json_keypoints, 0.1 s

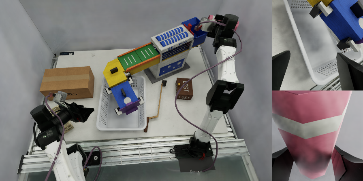R 571 -528 361, 90 -36 -24, 21 -13 97, 61. L 203 242 213, 75 -61 -26, -45 -76 48, 83. Camera -141 10 932, 51 -3 -86, -7 -100 -1
{"right": {"points": [463.0, -484.2, 390.5, 562.5, -522.1, 321.8, 579.5, -533.1, 400.6]}, "left": {"points": [112.9, 314.5, 244.1, 180.5, 203.0, 237.8, 226.2, 280.6, 188.9]}}

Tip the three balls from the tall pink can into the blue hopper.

{"right": {"points": [465.1, -481.0, 395.1, 567.0, -524.5, 344.7, 576.9, -527.9, 384.0]}, "left": {"points": [112.9, 314.4, 244.3, 180.2, 202.5, 238.2, 226.4, 281.0, 188.8]}}
